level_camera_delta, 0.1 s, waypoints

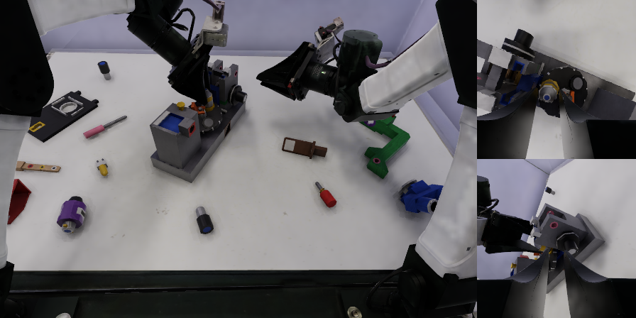R 72 354 540, -78 11 61, 40 84 36, 21. L -62 378 511, 73 68 -6, -7 -1 -100, 31. Camera 483, 2 76 65, 100 -3 0

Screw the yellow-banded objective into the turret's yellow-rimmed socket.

R500501500499500500499 L480480502499498501499
